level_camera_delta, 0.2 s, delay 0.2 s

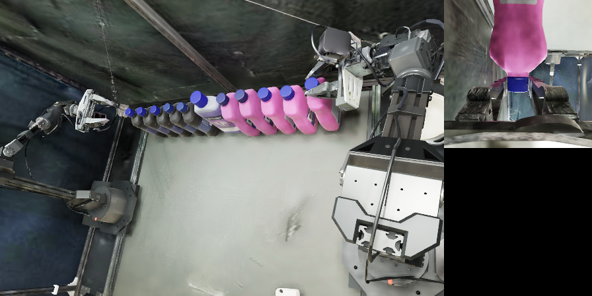R -127 597 354, -92 35 17, -18 1 -98, 30. L -807 590 462, 95 25 -17, -18 -1 -98, 53. Camera 823, -48 81 34, 86 51 0

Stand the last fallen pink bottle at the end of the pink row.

R498515498499500501470 L500500500500500500501
